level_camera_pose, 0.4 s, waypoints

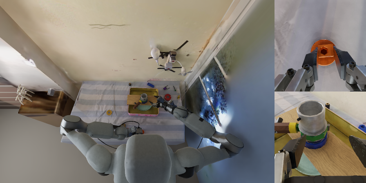R 118 1118 459, -61 53 59, 70 0 72, 71. L 23 1272 192, 52 84 14, 26 0 -97, 23. Camera 1293, -1 90 43, 100 1 0
R530780365439553559570500572071 L506818298552584514526500403023

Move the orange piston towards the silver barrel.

R529780365439553559570500572072 L506818298552585514525500403013
